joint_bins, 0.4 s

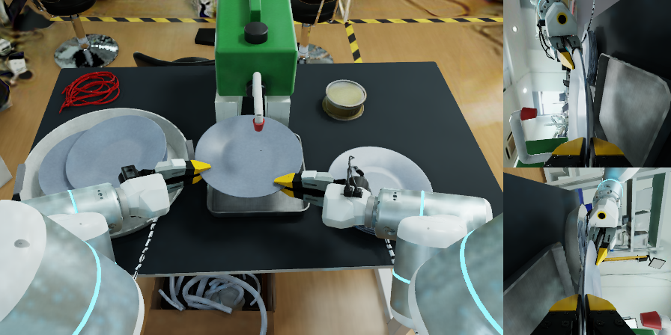R joints -68 92 -58 132 -18 79 -124, 609 -44 108, 31 92 -21, 16 17 97, 3. L joints 67 94 52 129 15 78 133, 652 120 107, 44 -87 -21, -9 19 -98, 4. Camera 57 38 845, 63 -2 -78, -2 -100 1

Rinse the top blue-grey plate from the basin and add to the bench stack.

125 130 129 127 129 123 127 0 125 125 129 128 129 133 128 0
